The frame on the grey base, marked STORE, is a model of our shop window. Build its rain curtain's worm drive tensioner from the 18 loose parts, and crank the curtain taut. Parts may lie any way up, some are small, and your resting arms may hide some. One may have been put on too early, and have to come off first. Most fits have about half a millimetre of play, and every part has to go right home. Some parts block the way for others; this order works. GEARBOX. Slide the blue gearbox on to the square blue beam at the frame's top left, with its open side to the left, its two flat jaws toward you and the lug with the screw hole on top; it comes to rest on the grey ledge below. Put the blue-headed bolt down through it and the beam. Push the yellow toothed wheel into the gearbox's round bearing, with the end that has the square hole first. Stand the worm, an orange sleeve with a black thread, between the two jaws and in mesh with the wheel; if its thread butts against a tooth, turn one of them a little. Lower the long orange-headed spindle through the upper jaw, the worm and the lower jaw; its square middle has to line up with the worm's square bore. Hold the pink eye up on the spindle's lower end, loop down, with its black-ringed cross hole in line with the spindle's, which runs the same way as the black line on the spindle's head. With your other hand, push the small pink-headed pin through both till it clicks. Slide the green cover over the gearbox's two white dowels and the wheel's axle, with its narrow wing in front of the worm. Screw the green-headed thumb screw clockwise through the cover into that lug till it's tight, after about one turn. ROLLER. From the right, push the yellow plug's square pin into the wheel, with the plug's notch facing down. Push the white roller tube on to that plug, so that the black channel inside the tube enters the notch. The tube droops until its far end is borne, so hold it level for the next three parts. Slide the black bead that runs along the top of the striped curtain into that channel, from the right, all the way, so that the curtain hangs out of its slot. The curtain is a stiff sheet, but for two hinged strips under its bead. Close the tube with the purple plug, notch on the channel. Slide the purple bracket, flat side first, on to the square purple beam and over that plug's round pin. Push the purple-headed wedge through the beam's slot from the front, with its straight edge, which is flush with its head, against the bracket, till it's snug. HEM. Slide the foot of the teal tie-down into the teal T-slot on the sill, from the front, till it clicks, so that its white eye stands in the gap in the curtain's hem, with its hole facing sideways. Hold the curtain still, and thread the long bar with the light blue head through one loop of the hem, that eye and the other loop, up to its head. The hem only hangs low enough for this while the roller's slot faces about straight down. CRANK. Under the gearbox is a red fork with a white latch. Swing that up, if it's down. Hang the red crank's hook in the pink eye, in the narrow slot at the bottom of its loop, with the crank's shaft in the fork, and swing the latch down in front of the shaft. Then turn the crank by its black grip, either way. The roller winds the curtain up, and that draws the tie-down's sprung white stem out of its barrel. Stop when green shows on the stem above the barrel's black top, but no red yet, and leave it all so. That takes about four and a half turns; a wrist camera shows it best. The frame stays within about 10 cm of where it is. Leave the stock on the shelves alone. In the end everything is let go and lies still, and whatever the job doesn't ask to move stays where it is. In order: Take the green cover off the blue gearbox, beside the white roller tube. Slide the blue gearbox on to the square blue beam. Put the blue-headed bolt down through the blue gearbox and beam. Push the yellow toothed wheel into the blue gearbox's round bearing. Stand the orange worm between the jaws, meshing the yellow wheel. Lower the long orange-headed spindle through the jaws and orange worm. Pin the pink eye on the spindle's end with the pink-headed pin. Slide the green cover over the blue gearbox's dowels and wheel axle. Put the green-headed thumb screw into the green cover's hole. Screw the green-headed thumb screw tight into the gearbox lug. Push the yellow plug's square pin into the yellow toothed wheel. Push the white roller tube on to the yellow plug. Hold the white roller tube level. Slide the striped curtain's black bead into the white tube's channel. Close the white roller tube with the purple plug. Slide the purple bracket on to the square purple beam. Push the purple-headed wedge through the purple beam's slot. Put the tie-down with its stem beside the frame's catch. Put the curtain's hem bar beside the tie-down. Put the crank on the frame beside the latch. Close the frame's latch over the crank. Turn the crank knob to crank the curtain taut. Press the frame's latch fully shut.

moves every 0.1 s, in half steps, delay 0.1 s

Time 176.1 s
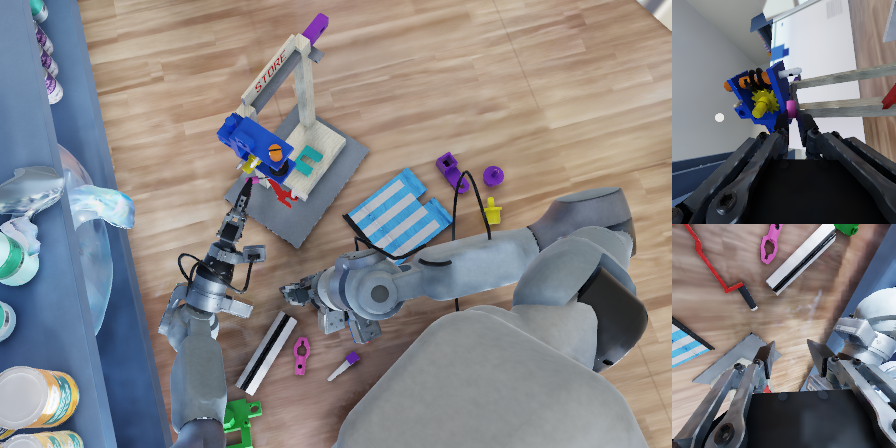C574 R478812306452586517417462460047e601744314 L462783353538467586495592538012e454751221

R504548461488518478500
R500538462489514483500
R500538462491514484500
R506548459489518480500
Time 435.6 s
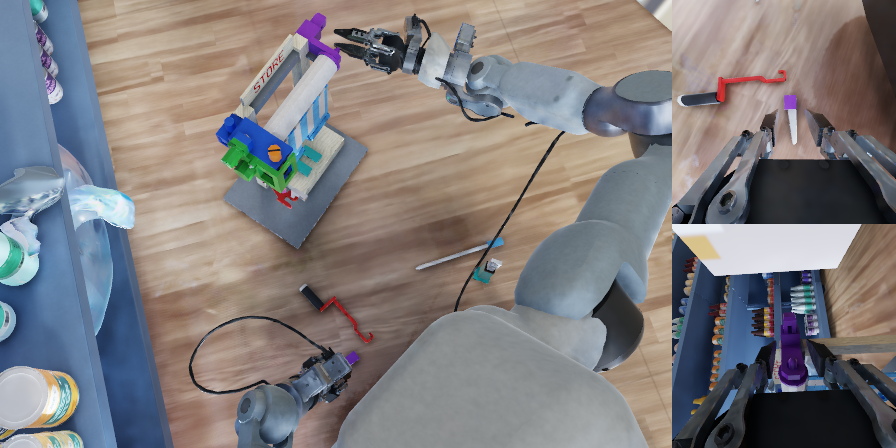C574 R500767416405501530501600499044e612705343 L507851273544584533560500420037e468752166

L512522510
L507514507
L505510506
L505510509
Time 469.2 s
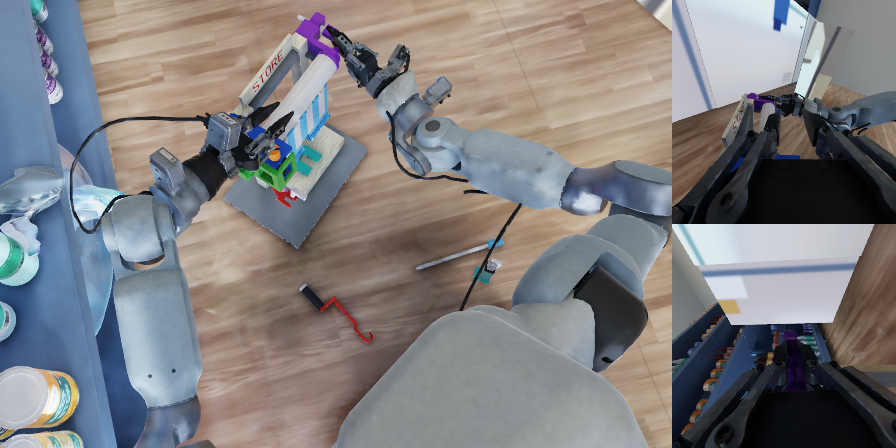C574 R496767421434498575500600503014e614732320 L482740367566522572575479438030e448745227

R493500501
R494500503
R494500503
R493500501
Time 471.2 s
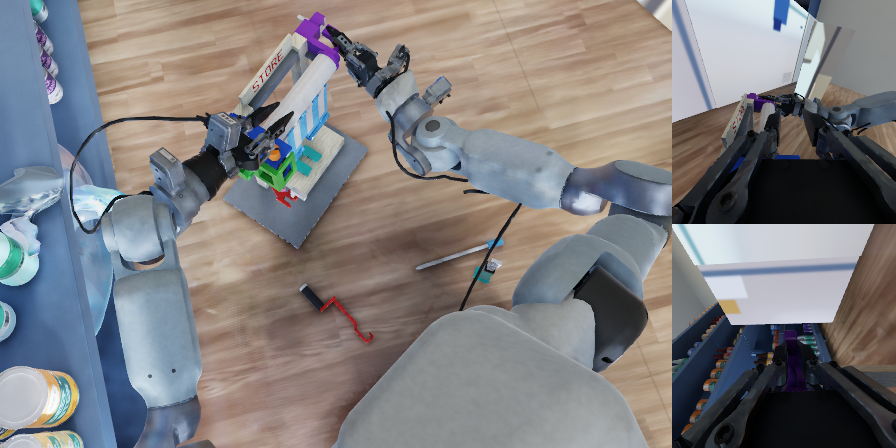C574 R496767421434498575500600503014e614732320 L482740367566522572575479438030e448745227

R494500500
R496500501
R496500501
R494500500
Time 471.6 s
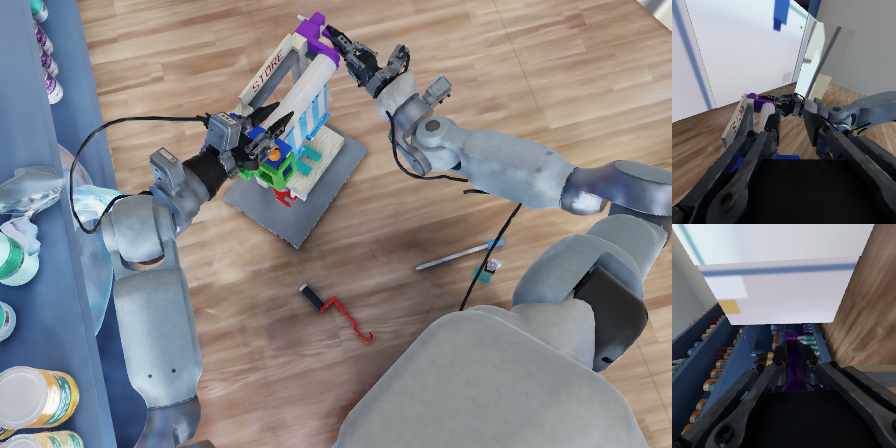C574 R496767421434498575500600503014e614732320 L482740367566522572575479438030e448745227

R494500500
R496500501
R496500501
R494500500
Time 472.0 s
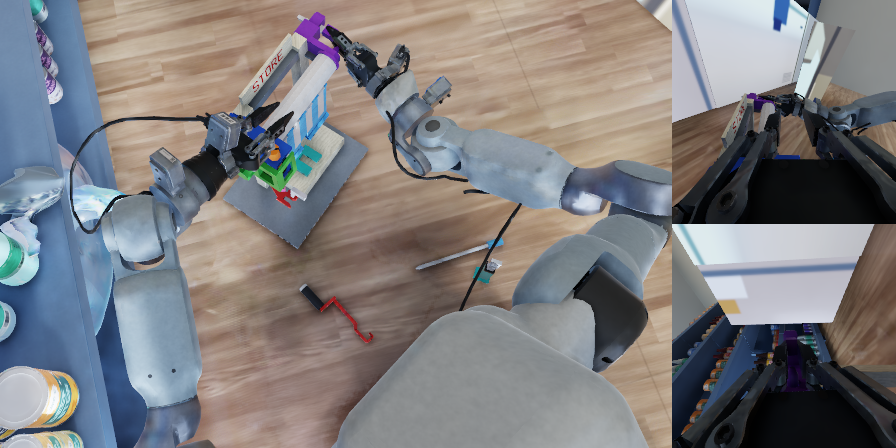C574 R496767421434498575500600503014e614732320 L482740367566522572575479438030e448745227

R494500500
R496500501
R496500501
R494500500
R494500500
R496500501
R496500501
R494500500
R494500500
R496500501
R496500501
R494500500
R494500500
R496500501
R496500501
R494500500
R494500500
R496500501
R494500503
R494500500
R494500500
R496500501
R496500501
R494500500
R494500500
R496500501
R496500501
R494500500
R494500500
R496500501
R496500501
R494500500
R494500500
R496500501
R496500501
R496500501500500500514
R499498501500500500512
R499498501500500500510
R501506499
R501508499
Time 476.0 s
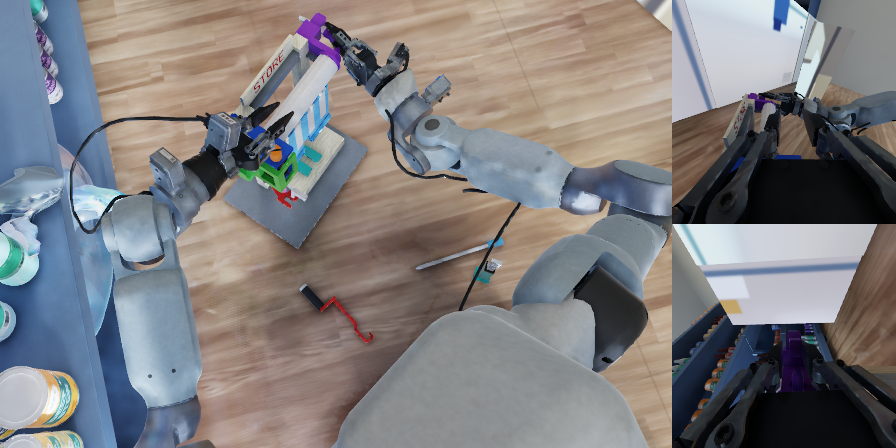C574 R496766421434497575499600503025e614732320 L482740367566522572575479438030e448745227

R501508499
R500508497
R500508497
R501508499
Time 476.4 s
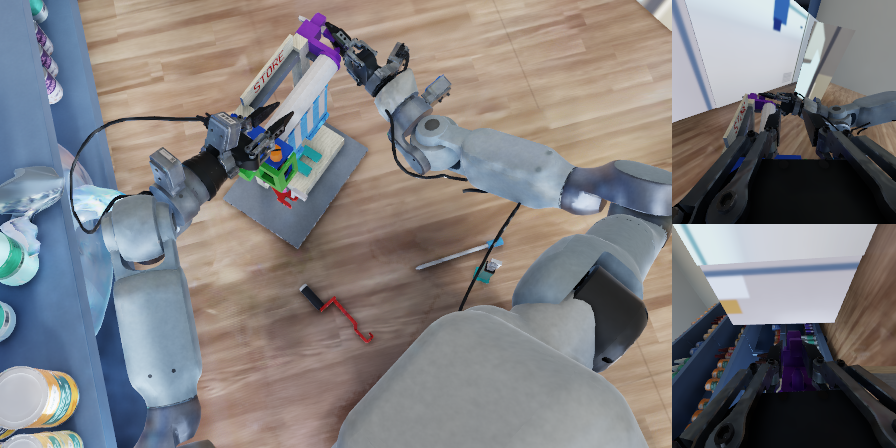C574 R496766421434497575499600503025e614732320 L482740367566522572575479438030e448745227

R501508499
R501506499
R499506499
hold
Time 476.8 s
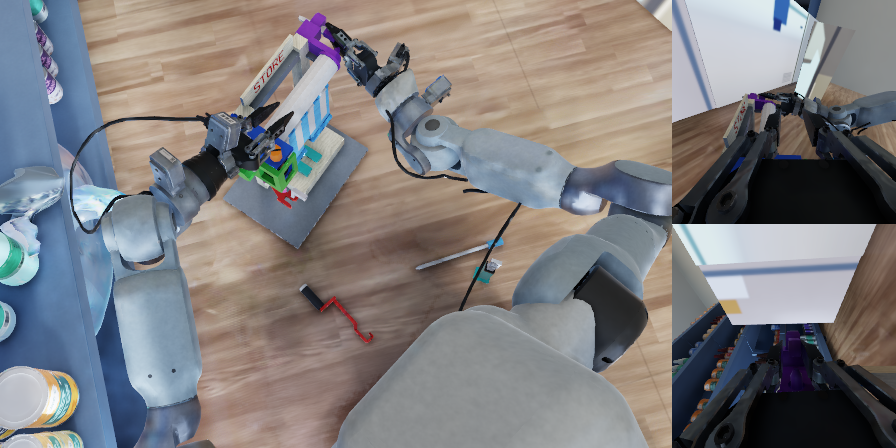C574 R496767421434498575500600503025e614732320 L482740367566522572575479438030e448745227

hold
hold
hold
hold
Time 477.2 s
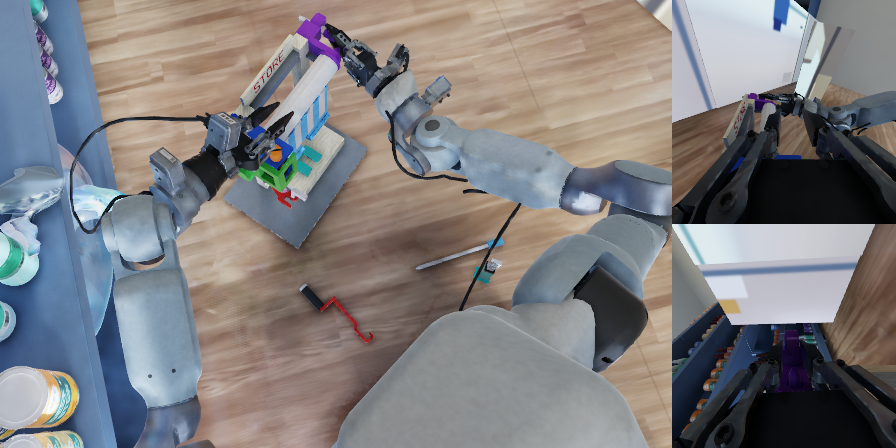C574 R496767421434498575500600503025e614732320 L482740367566522572575479438030e448745227

hold
hold
hold
hold
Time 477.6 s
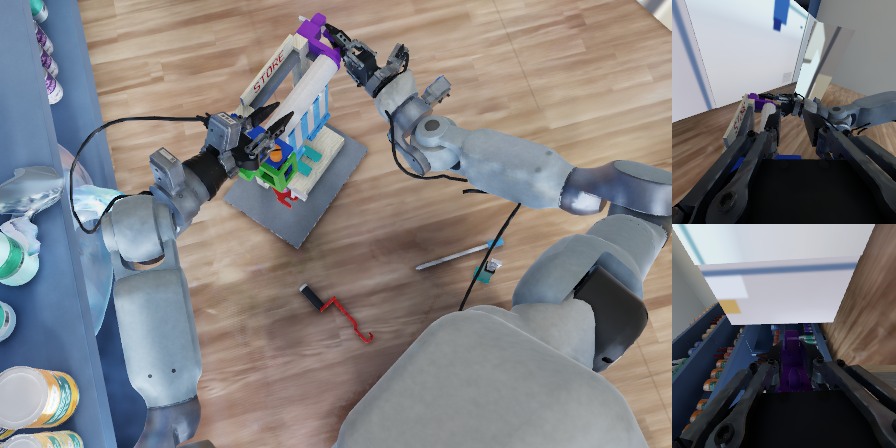C574 R496767421434498575500600503025e614732320 L482740367566522572575479438030e448745227

hold
hold
hold
hold
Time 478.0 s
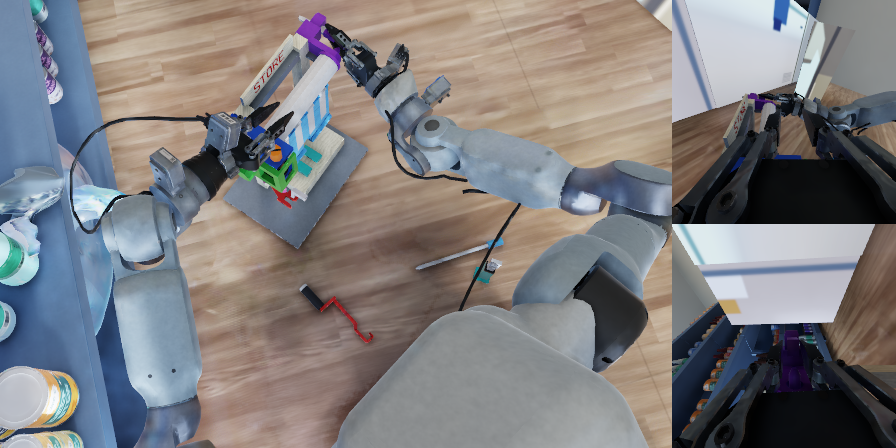C574 R496767421434498575500600503025e614732320 L482740367566522572575479438030e448745227

hold
hold
hold
hold
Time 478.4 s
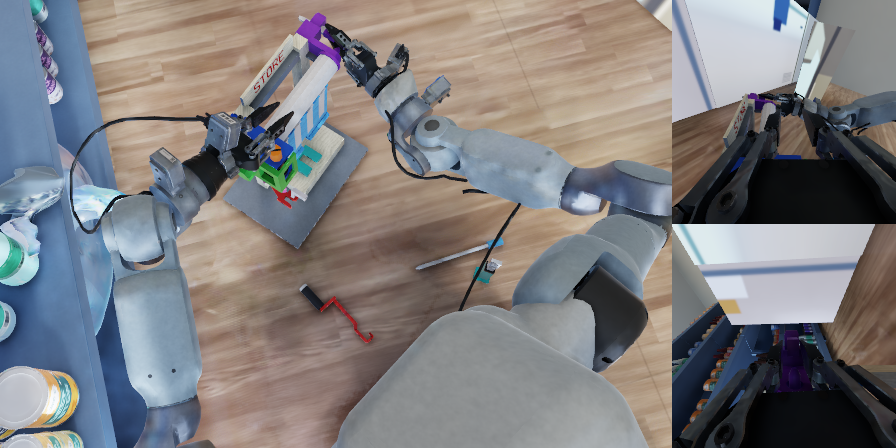C574 R496767421434498575500600503025e614732320 L482740367566522572575479438030e448745227

hold
hold
hold
hold
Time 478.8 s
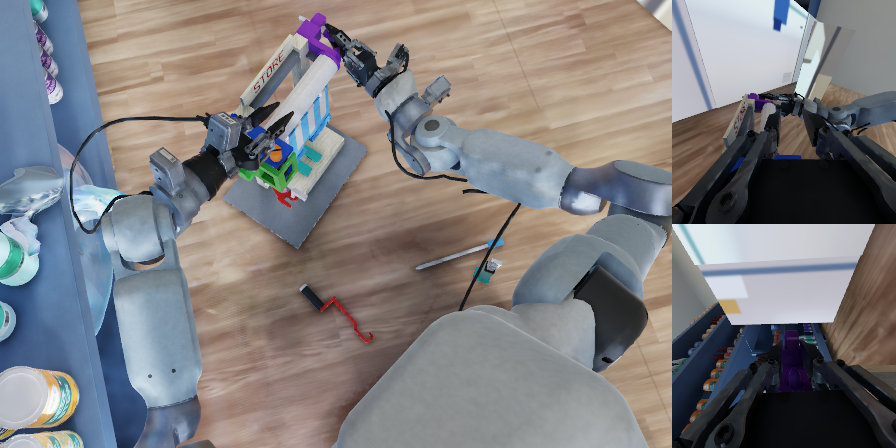C574 R496767421434498575500600503025e614732320 L482740367566522572575479438030e448745227

hold
hold
hold
hold
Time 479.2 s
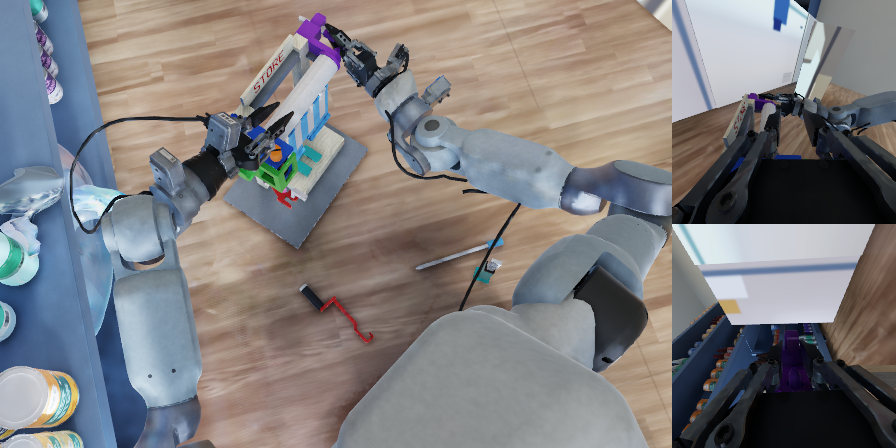C574 R496767421434498575500600503025e614732320 L482740367566522572575479438030e448745227

hold
hold
hold
hold
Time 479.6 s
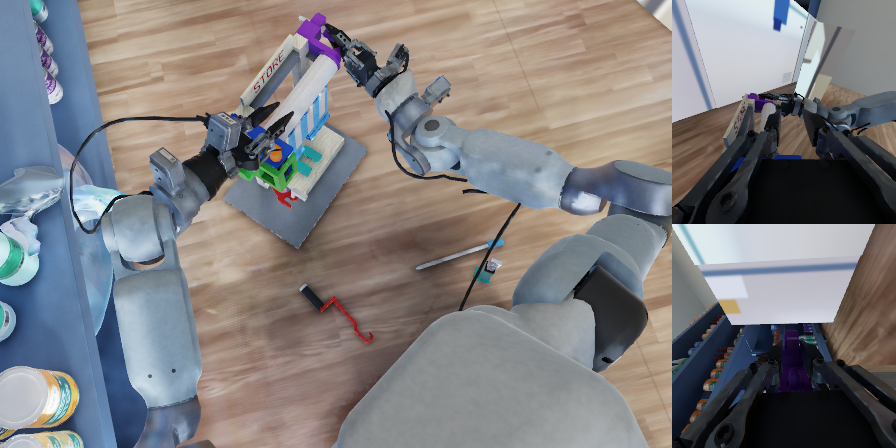C574 R496767421434498575500600503025e614732320 L482740367566522572575479438030e448745227

hold
hold
hold
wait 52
R518500481500500500525
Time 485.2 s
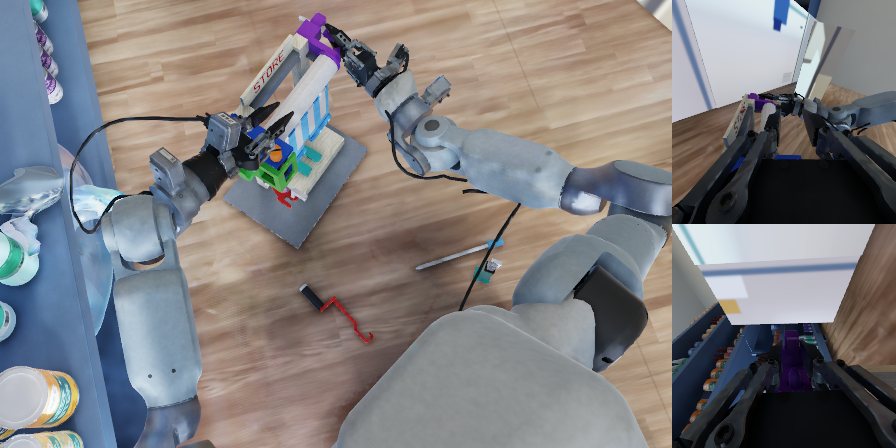C574 R496767421434498575500600503025e615731319 L482740367566522572575479438030e448745227

R534500463500500500525
R541504453499500499518
R540502452500500500505
R541494448512496489500
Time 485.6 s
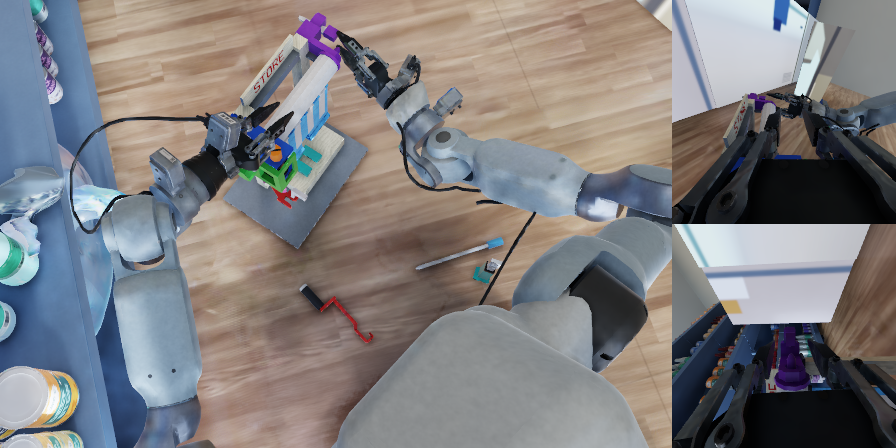C574 R503767413434498576500600503049e621727317 L482740367566522572575479438030e448745227

R543492443521492478500
R544494442522490477500e547448489
R546502441521492478500e543454484
R541506453515494483500
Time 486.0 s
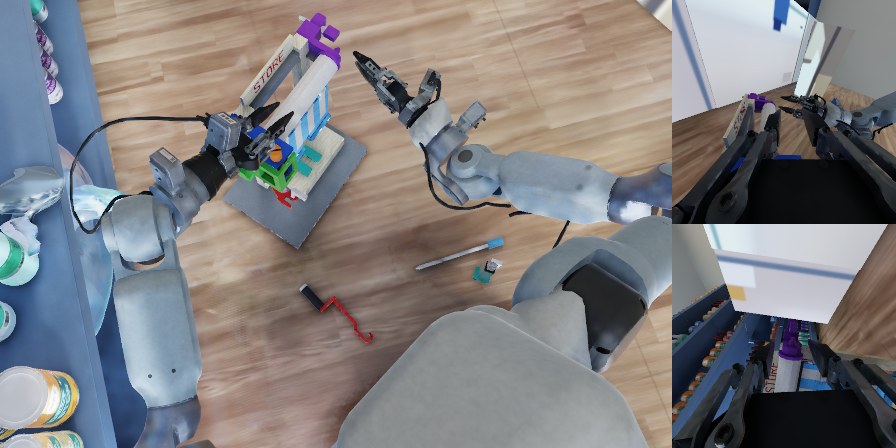C574 R512767402430497572515597519049e630718315 L482740367566522572575479438030e448745227

R538506453513494485500
R544508448515494483500
R549516441513492482500
R550518442512492481500e530462477
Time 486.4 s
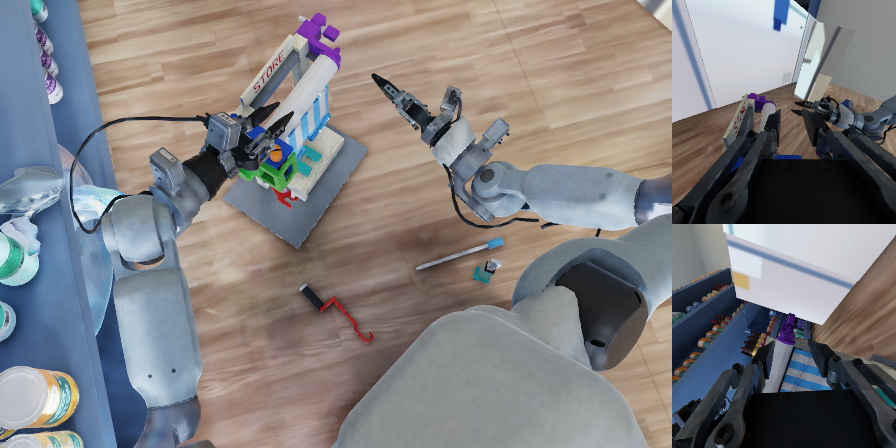C574 R520768392427498568525592529049e635710313 L482740367566522572575479438030e448745227

R550518445512492483500e529470470
R553520448510494485500
R534514469507496490500
R531514468506496489500e516486474
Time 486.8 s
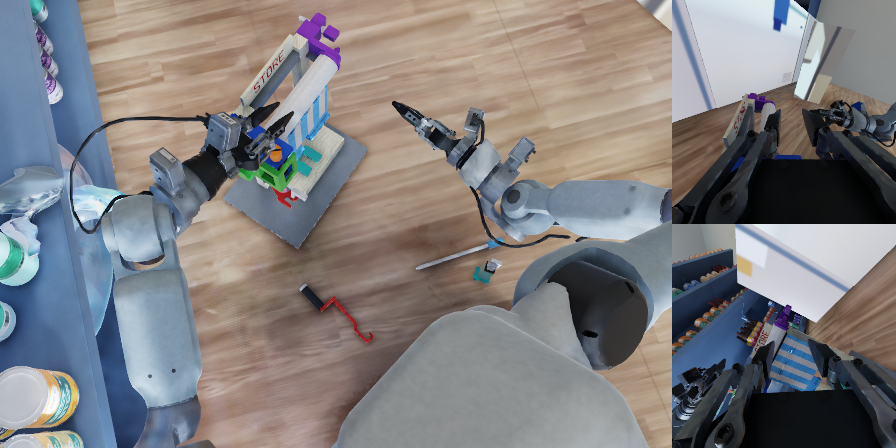C574 R529772383424501565533587537049e640704309 L482740367566522572575479438030e448745227

R540514457510494488500e521486464
R553524448510494485500
R534516469506496489500
R532516470505496490500e515494464
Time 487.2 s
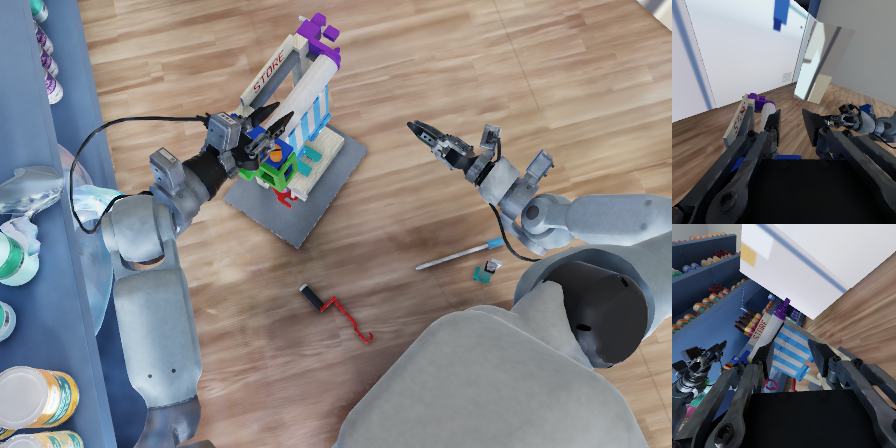C574 R536775375422504562538581544049e643701304 L482740367566522572575479438030e448745227

R539516460509494489500e519496447
R557530452509496483500
R535518473506498489500
R532516470505496490500e513500452
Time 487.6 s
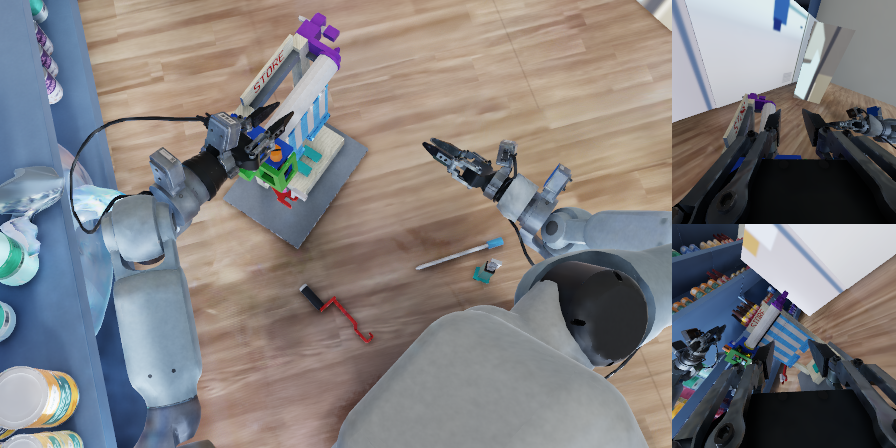C574 R544779367420507560543575549049e646699297 L482740367566522572575479438030e448745227

R538520459507492488500e515502437
R558532454508496485500
R535516476506498492500
R532518473505496490500e507502452
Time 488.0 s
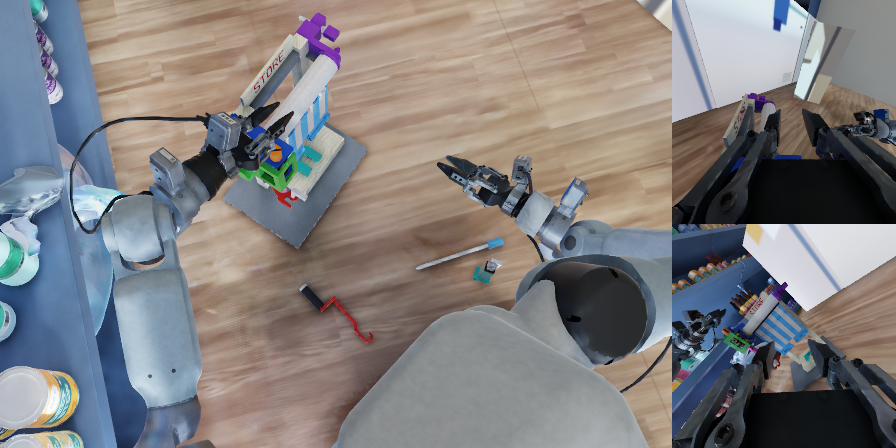C574 R551783360418510557547569555049e648698288 L482740367566522572575479438030e448745227

R539524460509492486500e508504438
R557532455509494483500
R535518476505496490500
R532520473505496490500e500506453
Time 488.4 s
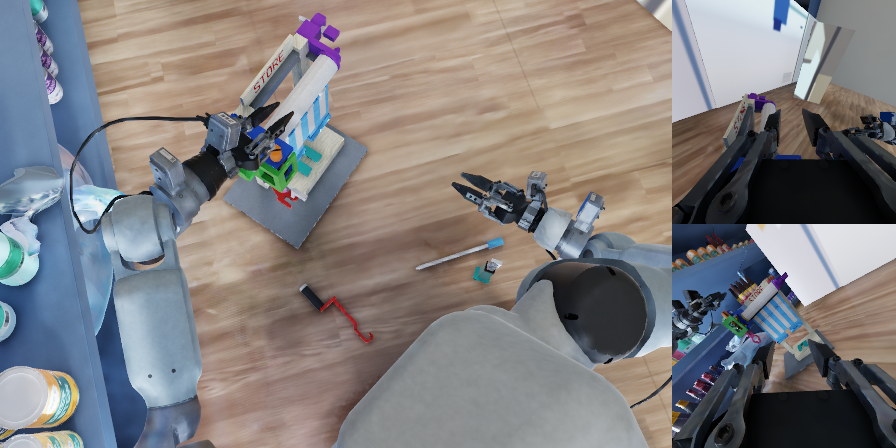C574 R558788352417515553550562561049e649698280 L482740367566522572575479438030e448745227

R538526462507492488500e498510436
R554534458509494483500
R535520478506496489500
R532522473505496490500e496506457
